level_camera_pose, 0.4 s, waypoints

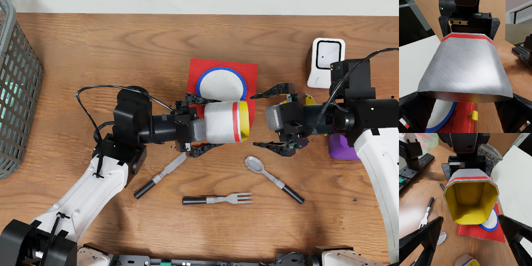R 116 628 257, -87 48 15, -7 -42 91, 91. L 31 653 267, 97 17 17, 9 39 -92, 83. Camera 893, -1 94 35, 100 1 0
R529657314413548515493458591091 L508663317597517517509539408083

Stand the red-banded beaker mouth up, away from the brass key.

R525661313414548515495461592091 L509663317598515514506540409043
